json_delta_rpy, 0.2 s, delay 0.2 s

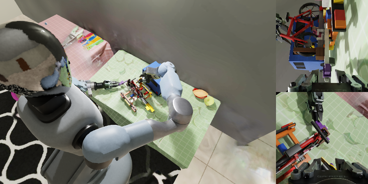R 548 89 161, -6 64 -77, 72 56 41, 28. L 458 238 54, 78 -63 -5, -4 2 -100, 32. Camera -15 -393 1122, 41 36 -84, 67 -75 0

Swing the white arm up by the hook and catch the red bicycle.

{"right": {"grip": 0.28}, "left": {"position": {"x": 2.1, "y": -2.5, "z": -0.2}}}
